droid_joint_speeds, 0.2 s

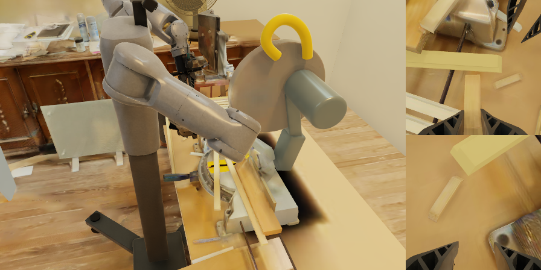R joints -27 -61 -27 -127 88 26 -49, 180 86 55, 19 48 -85, 90 -43 -4, 24. L joints 52 25 -21 -136 -43 13 -39, 210 238 176, 14 -48 -87, -96 -28 0, 11. Camera 24 -890 793, 17 79 -59, 98 -21 0

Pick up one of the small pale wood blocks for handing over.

[-0.50, -0.70, 0.57, 0.45, 1.33, -0.03, -1.24, 0.70, -0.20, 0.64, 0.43, 0.41, -0.72, -0.47, 0.08, 1.00]
